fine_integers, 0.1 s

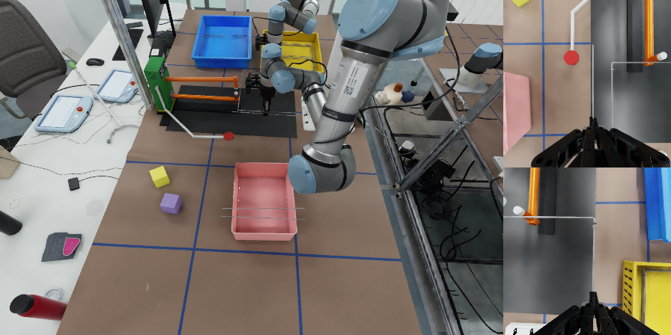R 306 -181 141, 0 1 -100, -1 -100 -1, 4. L 338 194 167, 1 0 -100, -2 -100 0, 4. Camera 386 1100 1007, 1 -58 -82, -100 -4 2
30577,-18099,14126,-31346,230,-72,390,33836,19393,16678,31406,-242,233,386

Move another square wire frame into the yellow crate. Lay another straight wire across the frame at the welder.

32726,-16246,14097,-31339,363,-72,0,33495,7899,15417,31405,-474,236,9
